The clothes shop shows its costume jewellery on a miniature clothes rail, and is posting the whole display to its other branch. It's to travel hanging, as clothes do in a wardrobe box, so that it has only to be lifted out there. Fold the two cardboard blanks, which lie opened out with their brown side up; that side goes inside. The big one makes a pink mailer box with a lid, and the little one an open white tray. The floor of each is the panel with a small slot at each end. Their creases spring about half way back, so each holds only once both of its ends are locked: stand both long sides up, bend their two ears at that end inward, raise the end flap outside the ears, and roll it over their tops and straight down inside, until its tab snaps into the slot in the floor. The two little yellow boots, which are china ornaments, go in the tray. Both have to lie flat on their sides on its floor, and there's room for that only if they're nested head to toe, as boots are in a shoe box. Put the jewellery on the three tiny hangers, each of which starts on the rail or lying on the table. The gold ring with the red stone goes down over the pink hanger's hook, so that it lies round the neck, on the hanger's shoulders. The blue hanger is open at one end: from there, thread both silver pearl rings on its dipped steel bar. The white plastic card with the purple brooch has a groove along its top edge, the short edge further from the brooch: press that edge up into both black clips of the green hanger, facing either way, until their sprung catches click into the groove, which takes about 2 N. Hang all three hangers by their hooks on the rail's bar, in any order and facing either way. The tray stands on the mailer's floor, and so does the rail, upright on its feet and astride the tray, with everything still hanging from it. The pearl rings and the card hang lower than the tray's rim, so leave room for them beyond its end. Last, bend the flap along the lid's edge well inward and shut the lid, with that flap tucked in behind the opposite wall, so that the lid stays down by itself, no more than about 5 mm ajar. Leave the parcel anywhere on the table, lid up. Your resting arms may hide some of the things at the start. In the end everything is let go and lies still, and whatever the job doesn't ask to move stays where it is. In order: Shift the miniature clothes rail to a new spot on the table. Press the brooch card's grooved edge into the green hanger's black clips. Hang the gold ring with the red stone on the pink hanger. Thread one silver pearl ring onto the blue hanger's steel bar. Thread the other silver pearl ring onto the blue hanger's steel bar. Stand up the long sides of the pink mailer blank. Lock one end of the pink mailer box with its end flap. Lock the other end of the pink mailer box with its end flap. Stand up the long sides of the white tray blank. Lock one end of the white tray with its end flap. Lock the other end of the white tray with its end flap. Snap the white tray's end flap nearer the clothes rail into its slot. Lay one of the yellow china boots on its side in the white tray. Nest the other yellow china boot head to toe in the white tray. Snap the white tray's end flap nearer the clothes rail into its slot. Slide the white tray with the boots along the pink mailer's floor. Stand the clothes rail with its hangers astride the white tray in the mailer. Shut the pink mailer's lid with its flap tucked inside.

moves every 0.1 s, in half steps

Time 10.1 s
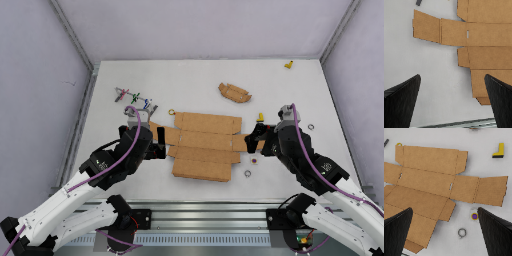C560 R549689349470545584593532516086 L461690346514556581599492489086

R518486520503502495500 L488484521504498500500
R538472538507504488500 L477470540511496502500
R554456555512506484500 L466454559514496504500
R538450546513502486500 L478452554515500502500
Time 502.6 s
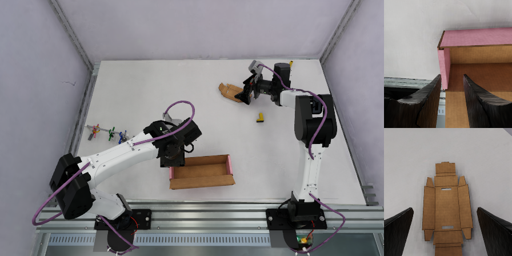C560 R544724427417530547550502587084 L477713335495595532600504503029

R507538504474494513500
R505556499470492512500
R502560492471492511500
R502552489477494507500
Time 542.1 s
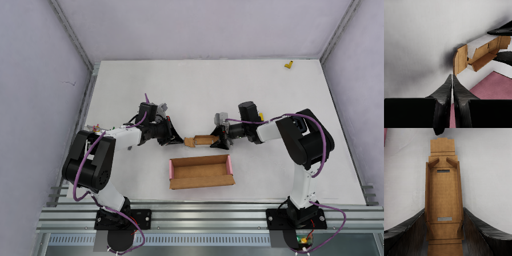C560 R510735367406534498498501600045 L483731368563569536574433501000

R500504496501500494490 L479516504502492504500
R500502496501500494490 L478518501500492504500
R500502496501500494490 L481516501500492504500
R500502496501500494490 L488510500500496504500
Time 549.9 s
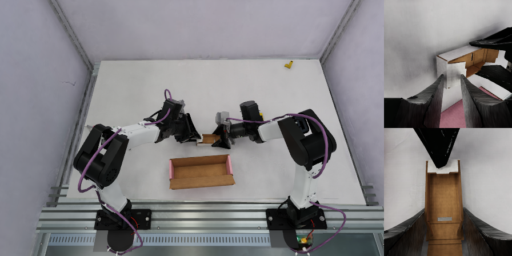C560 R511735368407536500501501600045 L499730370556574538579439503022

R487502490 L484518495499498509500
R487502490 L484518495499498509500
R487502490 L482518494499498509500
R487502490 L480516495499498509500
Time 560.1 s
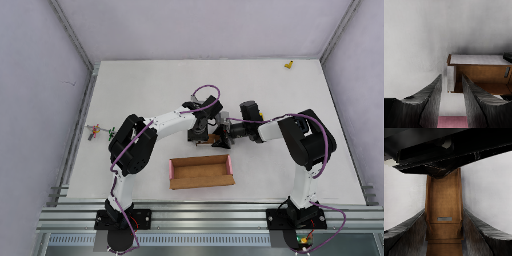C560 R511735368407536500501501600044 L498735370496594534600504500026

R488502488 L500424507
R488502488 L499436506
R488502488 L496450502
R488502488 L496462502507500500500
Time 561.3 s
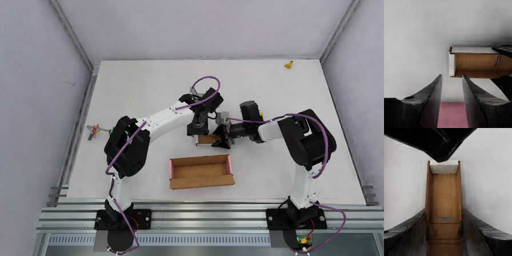C560 R511735368407536500501501600044 L498725371496593537600504501026

R488502488 L499510497
R488502488 L499510497
R488502488 L499508497
R488502488 L501508498
R488502488 L499508497
R488502488 L499508497
R488502488 L499508497
R488502488 L499508497
R488502493501496498522 L501508498
R488502497501496498522 L499508497
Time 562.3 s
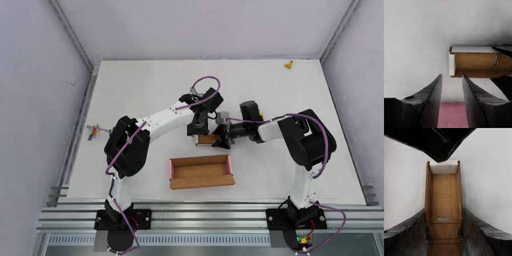C560 R511735369407537501501500600054 L498725371496593537600504501026

R487502495501496498519 L501508498
R488502488498492499500 L501508498
R487502486498492499500 L501508498
R487504486498492499500 L500504500
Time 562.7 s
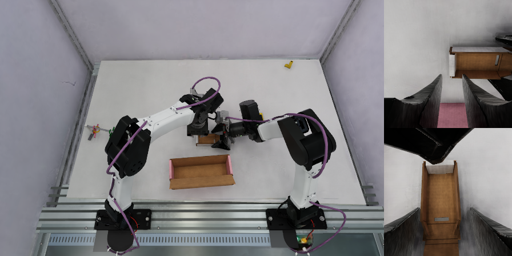C560 R511735370407537502502500600064 L498726371496593536600504501026

R487502486500492500500
R487502486500492500500
R487502486500492500500
R487502486500492500500
R487502486500492500500
R487502486500492500500
R487502486500492500500
R487502486500492500500
R487502486500492500500
R487486486500492500500
R487468486500492500500
R487452486500492500500
R487436486502492501500
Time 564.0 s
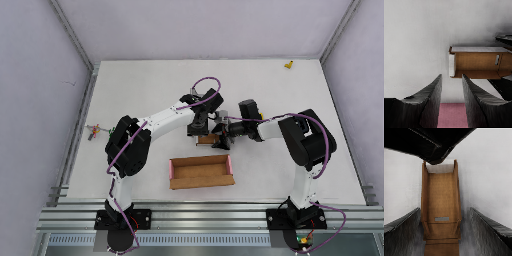C560 R512735369408540502502502600065 L498726371496593536600504501026

R488438488502492504500 L503500499511522490505
R485440494505492507500 L504502500520542482505
R498436499509492505500 L506498501531562472508
R512430503511492502500 L519476516539574460505
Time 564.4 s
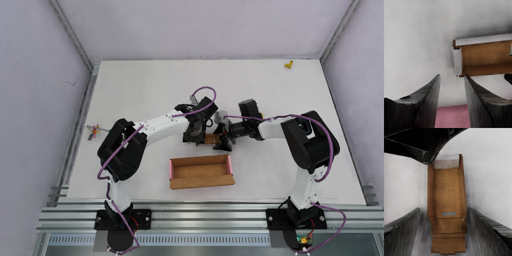C560 R513735367410545500503506600065 L496731366506593537599500485033

R526422506513492498493 L533460535548578454509
R534420509514492496493 L535462539549580452506
R537414519517492498490 L537466536551582453509
R535410523522490499495 L538466529551584453505
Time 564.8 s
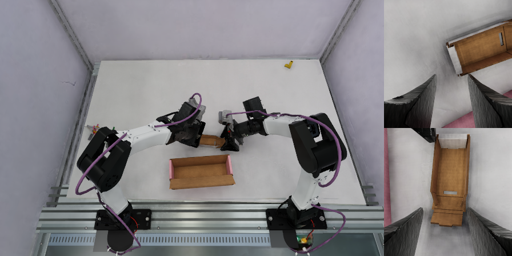C560 R521734365416554497505512599056 L496732367536583543587486453042

R515412522525490505500 L538460527552586451509
R499416522526488511500 L540454523554588451506
R485422521527490518500 L537450519555588449509
R477424528527490521500 L537450512555590449505
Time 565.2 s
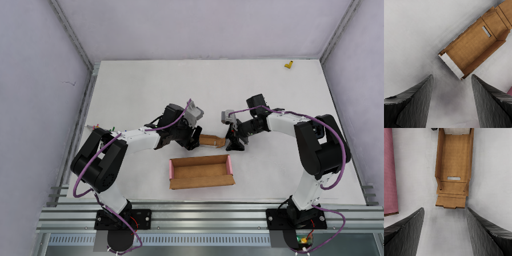C560 R525733363419558495504514599055 L497732368565567536563480425052

R475422534529492522500 L535450507555590449508
R475422534529492522500 L532458500554590451505
R476424533527492521500 L527472490551590453509
R478438526521492519500 L522478483549590452506
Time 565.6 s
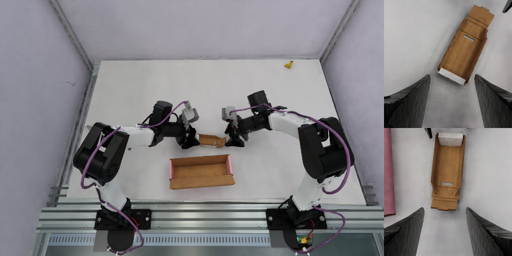C560 R524726367417556499502504600055 L499730369587546519528486405061

R481462512512494516500 L519476483540570463500
R487488502503496511500 L518466492533548471500
R494502494 L518456501527530478500
R499508495 L514460504521520484500
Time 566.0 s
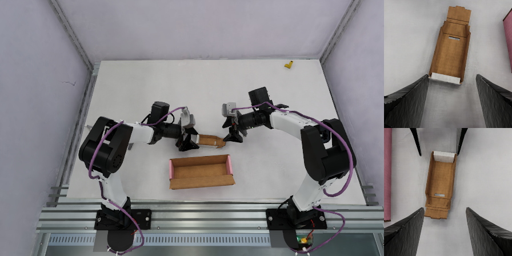C560 R522722369414550500500499600055 L500731367593537504508492401063

R502512492 L510466506517514487500
R502514492493500496500 L508472507513510489500
R505514491493502496500 L506476506510506492500
R505514491493502496500 L504482509507504492500
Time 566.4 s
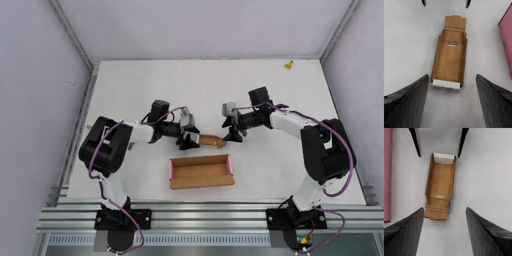C560 R522721369413549500499498600055 L501728367595532501502498400063

R505514491493502496500 L500488507505502496500
R504512493495502497500 L500492504
R503510495
R502508497
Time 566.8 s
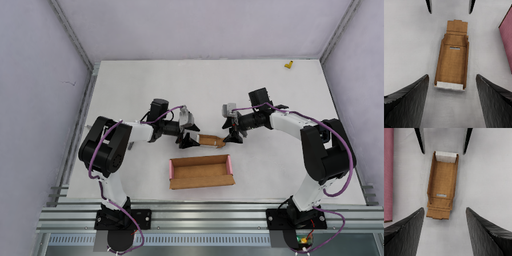C560 R522722368413550500499500600055 L501726368595530501501500400063

R503506499
R502506501
R502504501
R502504501
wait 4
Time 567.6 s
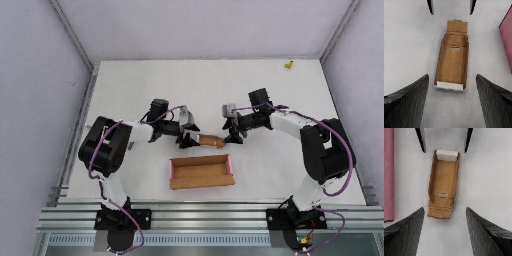C560 R522723367413550499500501600055 L501726368595530501501500400063

hold
R501500503
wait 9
L503508499
L504512500
L506516501
L507522504
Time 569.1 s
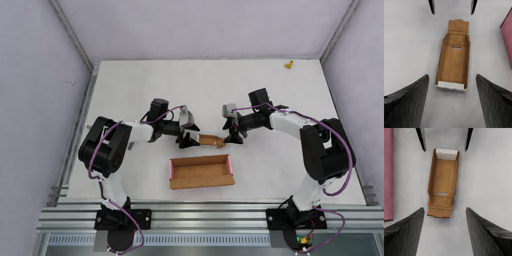C560 R522723368414551499500501600055 L501726368595531501501500400063

L506530506
L507536504
L506540501
L504538500
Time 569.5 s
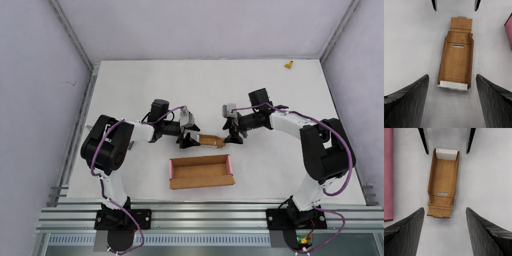C560 R522723368414551499500501600055 L501728369595531502502501400063

L504538498
L502540497
L501538494
L502534492
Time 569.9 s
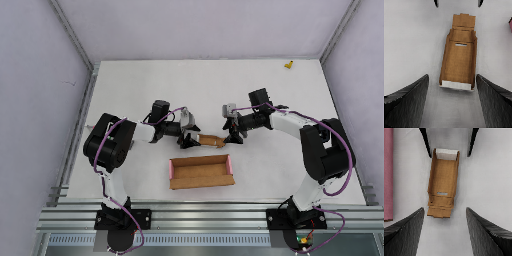C560 R522723368414551499500501600055 L502730370595530502502501400063

L501530491
L501526491
L502528489495502501500
L500528488495502501500
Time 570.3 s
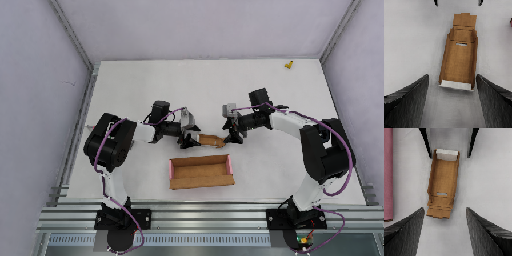C560 R522723368414550500500501600055 L502731370595530502502502400063

L500526488495502501500
L501514491
hold
L502496501
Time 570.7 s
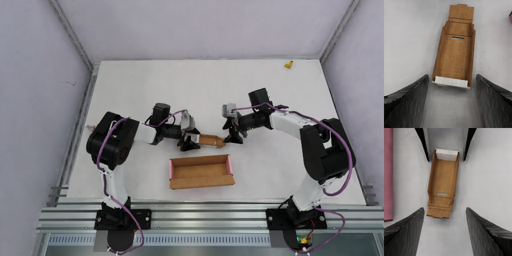C560 R522723368414550500500501600055 L502734369595531501502499400063

L502496501
hold
hold
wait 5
L502496501500502500474
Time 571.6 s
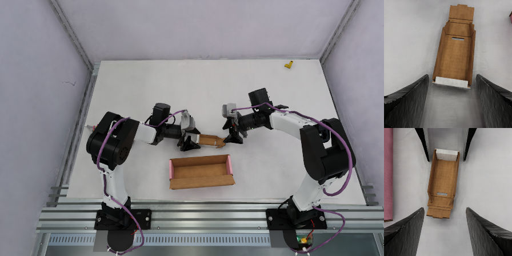C560 R522723368414550500500501600055 L502734369595531501502499400063

L500498500500502500474
L500498500500502500480
L502498501500502500491
L502498501500500500491
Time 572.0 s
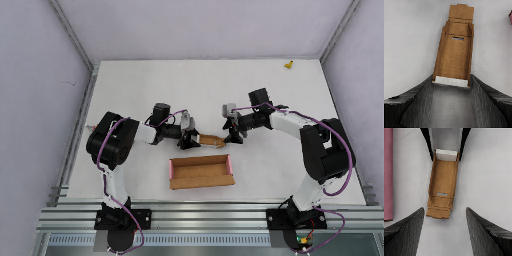C560 R522723368414550500500501600055 L502734369595531501501499400046

L502496501500500500491
hold
hold
hold
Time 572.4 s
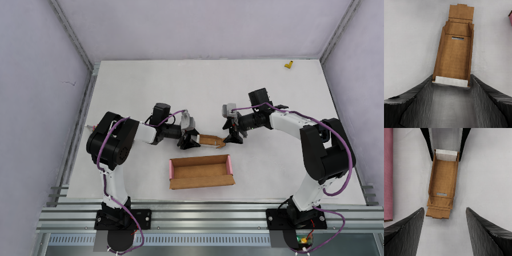C560 R522723368414550500500501600055 L502734369595531501501499400046

hold
L501498503500500500516
L499498502500500500516
L499498502500500500514
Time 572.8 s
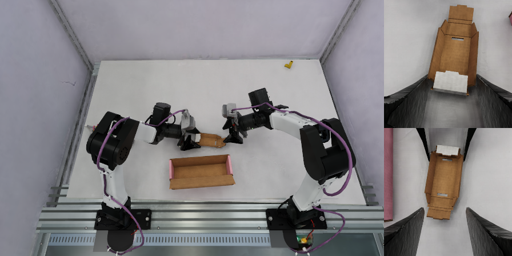C560 R522723368414550500500501600055 L502734369595531501501499400060

hold
hold
hold
hold
L503500499501506498500
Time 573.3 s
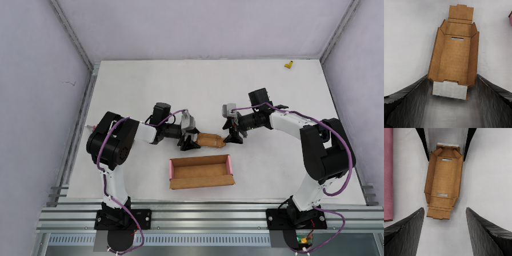C560 R522723368414550500500501600055 L502734369595531501501499400061

L505502499501510498500
L508502498501514498500
L509510496500518500500
L508518491496520502500
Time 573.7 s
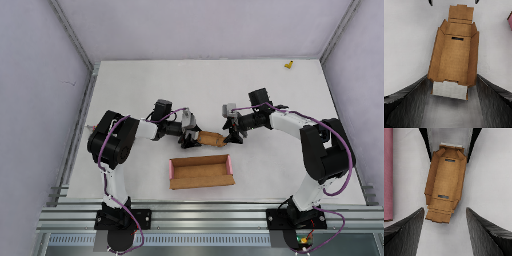C560 R522723368414550500500501600055 L503733370595530496495502400061

L507520488495520501500
L503518483495516501500
L499518481495510501500
L499516481495506501500
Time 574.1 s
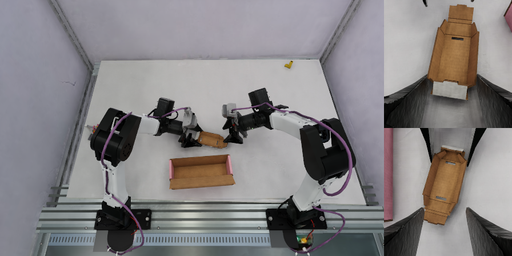C560 R522723368414550500500501600055 L504733370595531490489502401061

L501514487495504501500
L502512489495502501500
L501510491
L500506496
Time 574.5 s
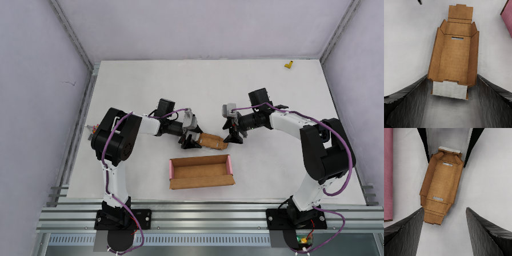C560 R522723368414550500500501600055 L504734369594531488488500401061

L499504497
L499504497
L499504497
L499504497
L499504497
L498504499
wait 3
L498502499499500502514
L498502499499500502514
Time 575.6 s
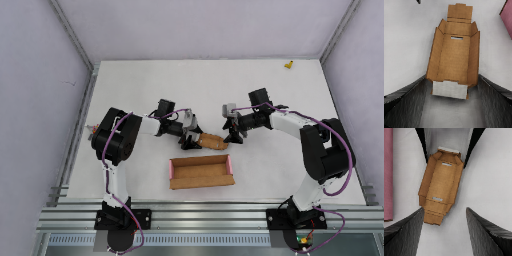C560 R522723368414550500500501600055 L504735368594531487487499401069

L500502500500500500511
hold
hold
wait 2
L500502504502506501500
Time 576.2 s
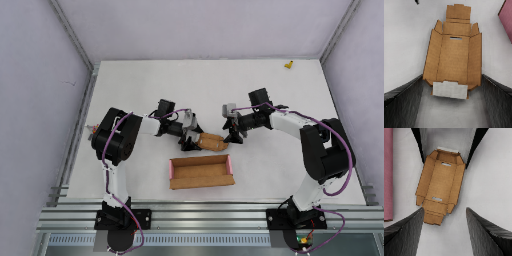C560 R522723368414550500500501600055 L504735368594530487487499401075

L501500503502514501500
L502500504500520500500
L499498497500524500500
L500500488497518501500
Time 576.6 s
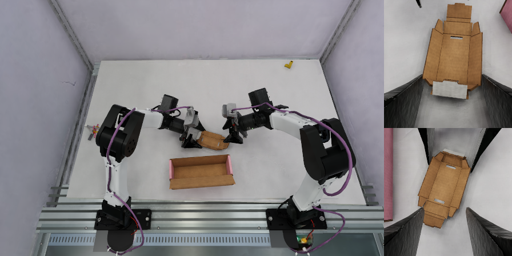C560 R522723368414550500500501600055 L505735370593531480479500402075

L503500483497512501500
L504502481498508499500
L509502484
L509502489
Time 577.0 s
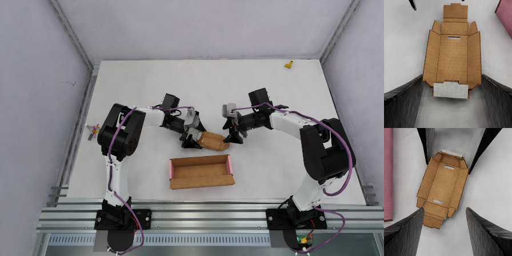C560 R522723368414550500500501600055 L506735369592531477476500403075

L508502491
L504502493
L501502494
L501502494
L501502494
L501502494
L500502496
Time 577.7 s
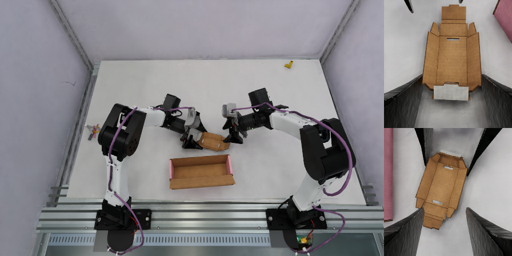C560 R522723368414550500500501600055 L506735368592531476475500403075

L500502496
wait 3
L500502500
L500504500
L500504500499500502460
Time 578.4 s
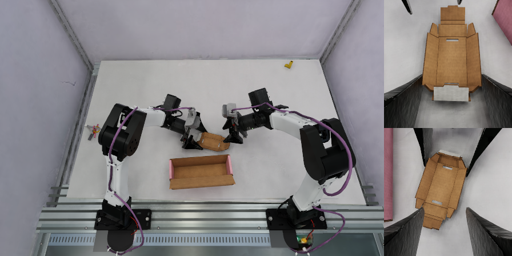C560 R522723368414550500500501600055 L507735368592530475474500403071

L500504500499498502460
L499506502499498502469
L498504503499498502492
L497504501498498503492
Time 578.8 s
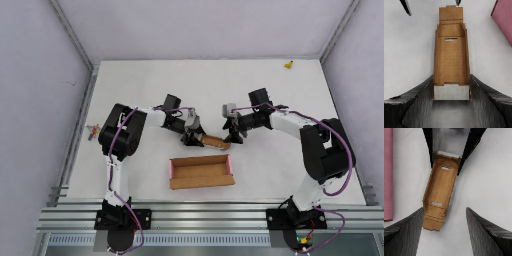C560 R522723368414550500500501600055 L507735368592530475474501404045

L497504501498498503492
L497504501
L497504501
L497504501
L497504501
L497504501
L497504501
L497504501
L499504502
hold
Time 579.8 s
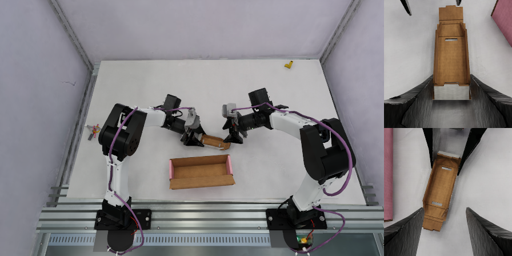C560 R522723368414550500500501600055 L507735368592530475474500403045

L499498502
L499494502
L492494502502490501490
L485496503502480501490
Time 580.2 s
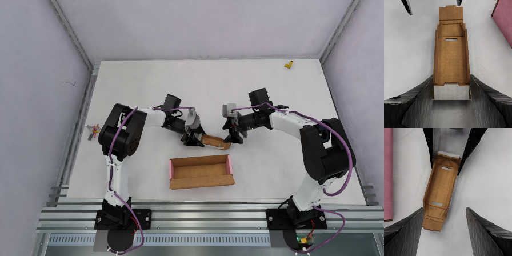C560 R522723368414550500500501600055 L507735368593529476475500403045

L478496501502472501490
L475496504499468502490
L482496508497474501490
L480496511497472501490
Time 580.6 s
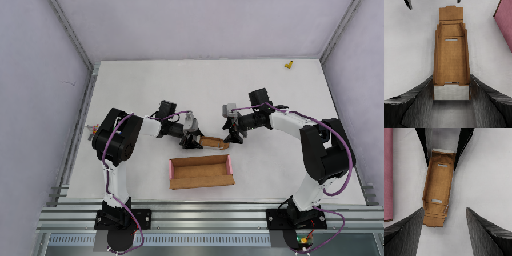C560 R522723368414550500500501600055 L505735366595529486485500401045

L477496512499472502490
L475496511499472502490
L479496513499478502490
L481496512499486502490
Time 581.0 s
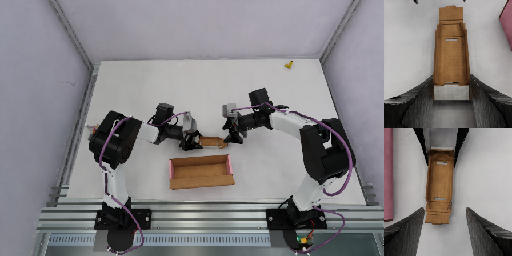C560 R522723368414550500500501600055 L504735366595529494494500400045

L482500510499490502490
L482502510501492503490
L483504509501492503490
L483506509501492503490
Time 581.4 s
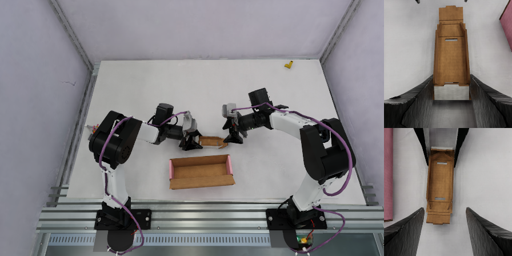C560 R522723368414550500500501600055 L504735366595529495495499400045

L483506509502492501490
L483506509502494501490
L483506509503494502490
L483506509501494503490
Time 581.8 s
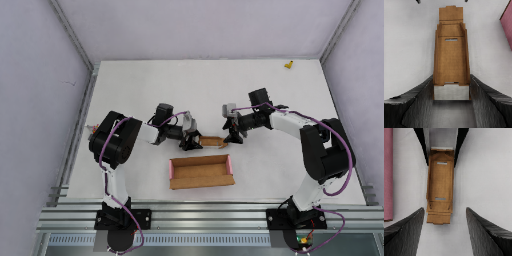C560 R522723368414550500500501600055 L504735366596529495495499400045

L483506509501494503490
L483506509501494503490
L484504507501494503490
L488506505
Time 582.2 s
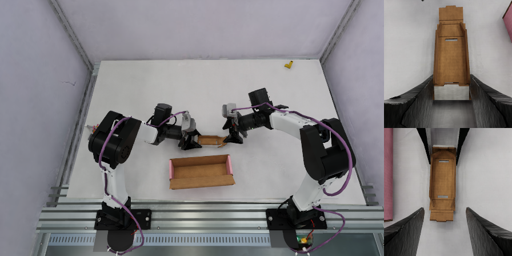C560 R522723368414550500500501600055 L503735367596529497497499400045

L492504502
L496504500
hold
hold
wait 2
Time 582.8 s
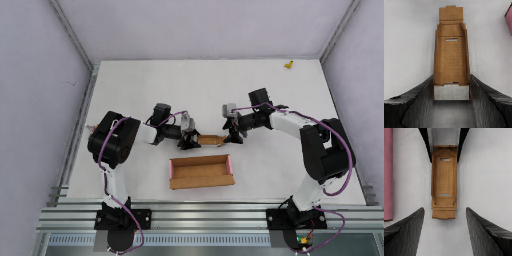C560 R522723368414550500500501600055 L502735368596529498498500400045

R494514499499500486500
R489526498499502474500
R485536498499504462500
R483544493497504457500
